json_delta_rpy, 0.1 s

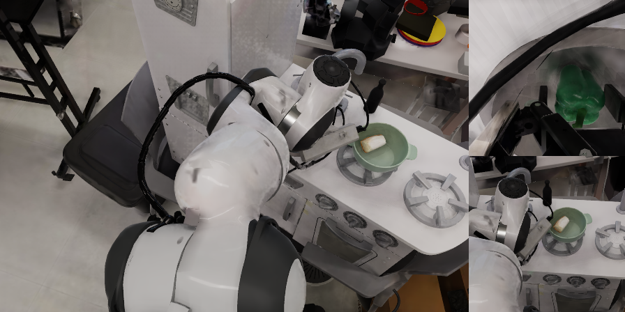R 749 -234 228, 23 6 -97, -40 92 -4, 61. Camera 199 -70 1064, 51 -1 -86, -2 -100 0

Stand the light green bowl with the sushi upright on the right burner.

{"arm": {"grip": 0.72}}
